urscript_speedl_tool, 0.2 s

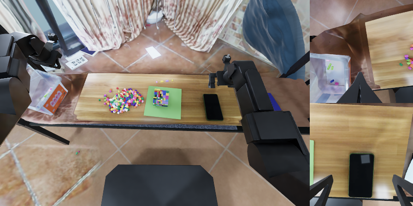R 317 540 407, -1 96 27, 100 0 2, 99. L -458 482 476, 0 97 25, 98 5 -21, 0. Base. Camera 666, 0 87 50, 100 0 0

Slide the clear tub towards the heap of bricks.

speedl(in_tool([-0.014, 0.002, 0.054, 0.01, 0.00, 0.01]), a=5) # right
rq_move(2) # right
speedl(in_tool([0.000, 0.032, 0.064, -0.14, 0.05, -0.08]), a=5) # left
rq_move(255) # left
set_base([0.000, 0.000, 0.00])
